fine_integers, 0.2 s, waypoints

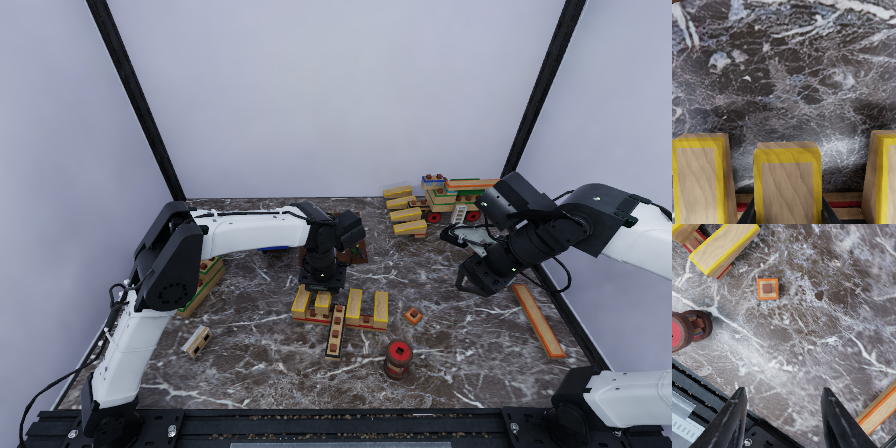R 195 -241 199, 32 25 -92, 62 -79 0, 42. L 284 36 53, 16 -3 -99, -14 -99 1, 31. Camera -179 3 660, 76 1 -65, 0 -100 -1
19483,-24135,19915,-27903,-9632,-5884,4203,28428,3644,5265,31062,-2107,2505,3090

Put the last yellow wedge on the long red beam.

19649,-24040,20026,-27850,-9746,-6031,4172,28538,3589,5321,31038,-2227,2632,0
